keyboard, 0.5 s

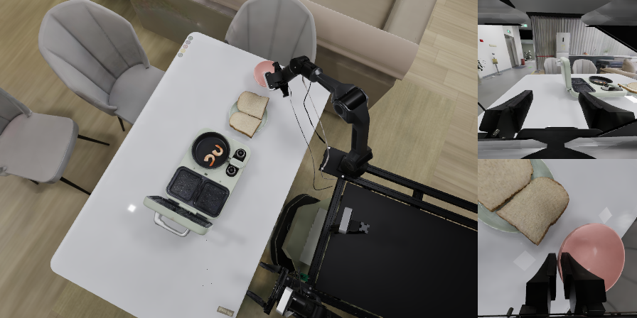R 153 1125 654, -37 92 11, -31 -24 92, 5. L 62 1009 -141, -88 3 47, 47 4 88, 83. Camera 1202, 0 96 27, 100 0 0

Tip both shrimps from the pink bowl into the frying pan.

R> x5
